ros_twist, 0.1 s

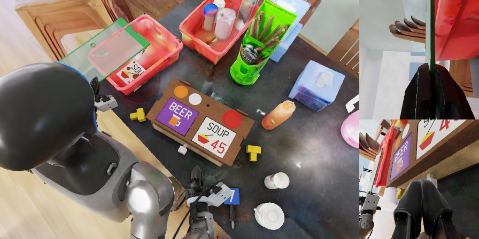R 105 -201 120, 86 43 -28, -1 -54 -84, 0. L 238 245 98, 94 35 0, 0 0 -100, 4. Camera -4 -202 809, 31 15 -94, 43 -90 -1

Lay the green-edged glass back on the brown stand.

right_twist: {linear: {x: -0.024, y: 0.016, z: -0.016}, angular: {x: 0.02, y: -0.07, z: -0.08}}
right_gripper: {position: 0.000}
left_twist: {linear: {x: 0.000, y: 0.000, z: 0.000}, angular: {x: 0.00, y: 0.00, z: 0.00}}
left_gripper: {position: 0.000}
